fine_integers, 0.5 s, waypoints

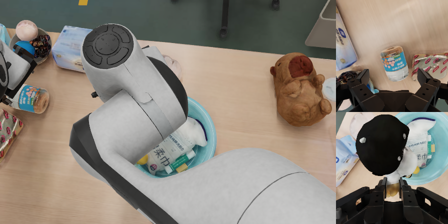R 357 153 240, 4 3 -100, -79 -61 -5, 19. L 386 443 151, 0 0 -100, -94 33 0, 85. Camera 142 27 1020, 27 5 -96, 18 -98 0
35663,15335,23979,-27792,13685,-346,1862,38624,44260,15100,-18139,25649,-31,8489

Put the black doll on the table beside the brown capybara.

47324,-606,23254,-28441,18588,4644,1,38619,44279,15098,-18140,25652,-29,8490
